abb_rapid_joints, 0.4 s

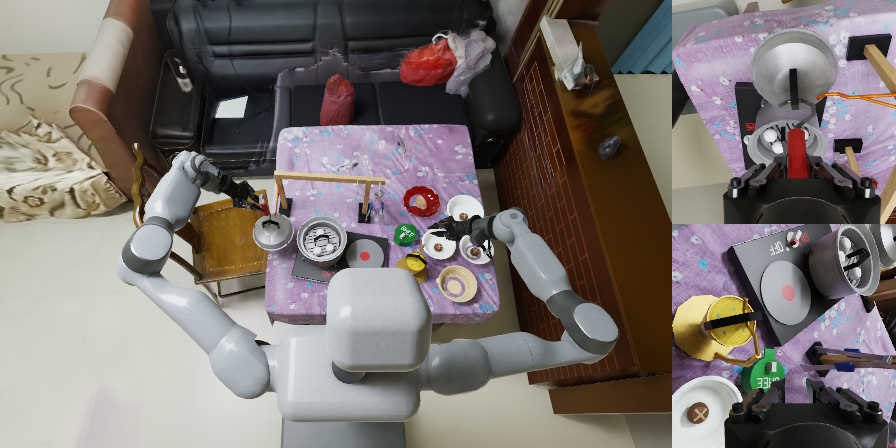R joints 46 8 -93 92 -3 41 -37, 501 -317 232, 32 56 -77, 52 57 63, 26. L joints -60 -45 118 -64 111 17 -75, 548 279 321, -4 -58 -81, 99 -11 3, 22. Camera -101 24 1463, 46 0 -89, 0 -100 0
T_ROB_R: MoveAbsJ [46.3,8.3,-92.9,92.1,-3.1,41.1,-36.9], vmax, fine, tool0;
T_ROB_R: g_MoveTo 25.8;
T_ROB_L: MoveAbsJ [-60.2,-45.5,118.5,-63.6,111.3,17.4,-75.3], vmax, fine, tool0;
T_ROB_L: g_MoveTo 21.8;

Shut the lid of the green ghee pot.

T_ROB_R: g_MoveTo 26.0;
T_ROB_L: MoveAbsJ [-71.1,-37.6,122.7,-76.9,115.9,11.5,-71.9], vmax, fine, tool0;
T_ROB_L: g_MoveTo 0.0;
